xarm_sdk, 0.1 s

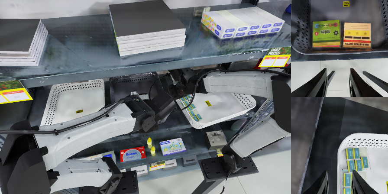R 333 -104 108, 64 -5 -76, 18 -96 21, 34. L 175 89 126, 56 2 -83, 0 -100 -2, 33. Camera -176 124 662, 66 -10 -74, -16 -99 0
right.set_servo_cartesian([332.7, -104.2, 108.1, 164.5, -37.5, 20.2])
right.set_gripper_position(295)
left.set_servo_cartesian([175.1, 88.6, 125.5, -178.3, -34.3, -1.0])
left.set_gripper_position(290)

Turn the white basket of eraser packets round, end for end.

right.set_servo_cartesian([330.4, -109.1, 95.5, 164.3, -36.4, 20.3])
right.set_gripper_position(300)
left.set_servo_cartesian([175.0, 88.6, 125.3, -178.2, -34.2, -1.1])
left.set_gripper_position(300)
